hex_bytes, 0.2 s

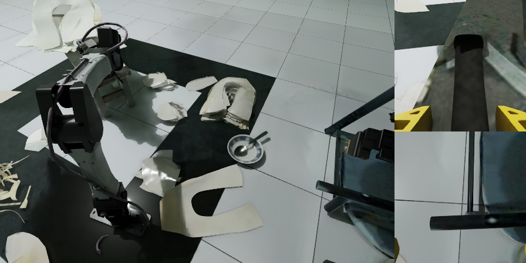R 426 403 254, 19 89 42, 91 0 -41, 93. L -402 437 675, -72 48 51, 58 0 82, 47. Camera 701, -1 77 64, 100 1 0

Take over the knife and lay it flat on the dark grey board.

7FF8017FA7FF8078020258967F87517F381D7BE7DD
